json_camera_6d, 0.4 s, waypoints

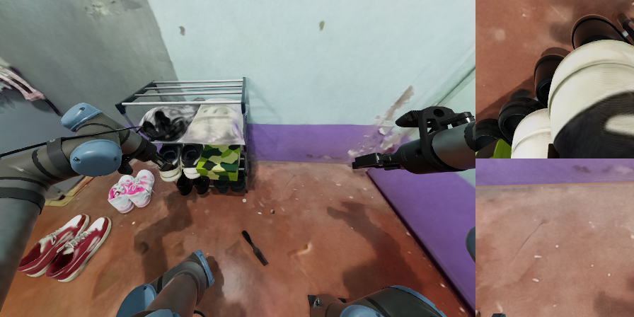R 407 25 413, 7 23 97, 100 4 -8, 87. L -295 32 587, 28 45 85, -73 -47 49, 18. Camera 762, -4 -69 -72
{"right": {"position": [0.407, 0.025, 0.413], "rotation": [0.055, -0.973, 0.225, 0.996, 0.038, -0.080], "gripper": 0.087}, "left": {"position": [-0.295, 0.032, 0.587], "rotation": [-0.619, 0.761, -0.197, -0.734, -0.471, 0.489], "gripper": 0.018}}

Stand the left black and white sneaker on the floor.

{"right": {"position": [0.407, 0.025, 0.413], "rotation": [0.055, -0.973, 0.225, 0.996, 0.038, -0.080], "gripper": 0.087}, "left": {"position": [-0.288, 0.100, 0.460], "rotation": [-0.695, 0.702, -0.152, -0.649, -0.522, 0.554], "gripper": 0.000}}
